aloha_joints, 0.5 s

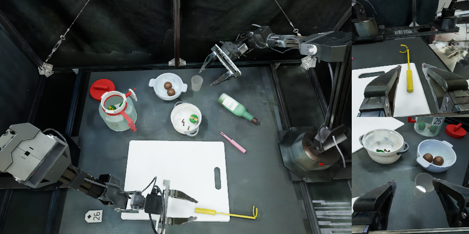R joints -66 31 8 67 78 -137, 300 -119 90, -46 78 -43, 82 56 14, 62. L joints -29 30 35 -25 -62 11, -182 -37 89, -13 -99 -9, -99 14 -1, 36. Camera -223 11 811, 44 0 -90, -3 -100 -1
[-0.499, 0.525, 0.614, -0.428, -1.090, 0.199, 0.57, -1.160, 0.547, 0.145, 1.166, 1.364, -2.397, 0.98]

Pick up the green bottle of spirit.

[-0.499, 0.525, 0.614, -0.428, -1.090, 0.199, 0.58, -1.044, 0.359, 0.134, 0.915, 1.371, -2.472, 0.99]
